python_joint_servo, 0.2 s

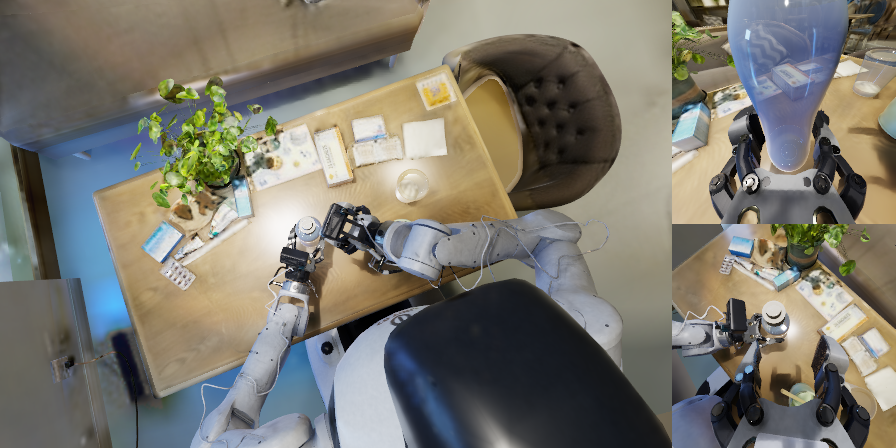R joints -51 -56 31 -133 -55 27 67, 340 34 271, 52 57 -64, 73 -68 -1, 75. L joints 84 -54 -36 -87 61 11 31, 366 96 98, 82 -56 -8, -57 -83 0, 68. Camera 247 65 1136, 10 -4 -99, -37 -93 0
right.servo_j([-0.891, -0.981, 0.545, -2.314, -0.959, 0.479, 1.166])
right.gripper.move(0.075)
left.servo_j([1.475, -0.938, -0.621, -1.522, 1.062, 0.194, 0.538])
left.gripper.move(0.068)

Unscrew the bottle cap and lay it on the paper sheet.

right.servo_j([-0.834, -1.068, 0.505, -2.286, -1.006, 0.528, 1.244])
left.servo_j([1.471, -0.942, -0.618, -1.522, 1.066, 0.195, 0.535])
left.gripper.move(0.027)
